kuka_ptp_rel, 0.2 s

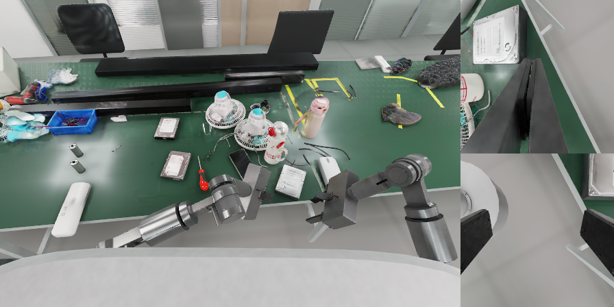R joints 121 -64 -104 -101 51 108 -40, 393 -293 107, 14 33 -93, 92 -39 0, 74. L joints -105 -109 158 -84 1 71 47, 446 -139 107, 32 -52 -79, -79 32 -53, 0. Torso joints 303. Base. Head 0 52. Camera 59 2 821, 63 -1 -77, 1 -100 1

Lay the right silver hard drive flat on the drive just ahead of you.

R: GRIP(72.1)
SET_base({forward 9.3, left -3.5, turn_left -0.17})
